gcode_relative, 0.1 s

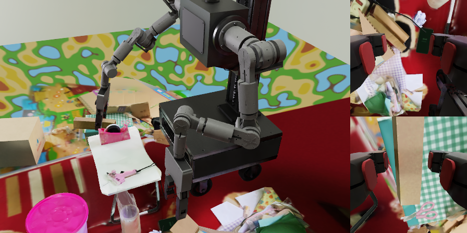R 585 -555 144, 19 -9 -98, -43 -90 0, 106. L 409 395 270, 6 -1 -100, -1 -100 0, 106. Base. Camera 766 1310 1435, -30 -77 -56, -93 36 0

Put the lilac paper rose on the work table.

T1 G91 G1 X-0.1 Y2.5 Z3.4 A0.2 B0.3 C-0.1 S105.8
